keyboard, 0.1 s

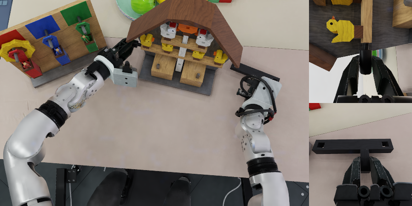R 285 774 237, 34 51 79, 92 0 -40, 14. L -60 697 329, 62 23 75, -6 97 -25, 20. Camera 820, 0 97 24, 100 0 0

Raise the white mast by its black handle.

R> x14 L> x20
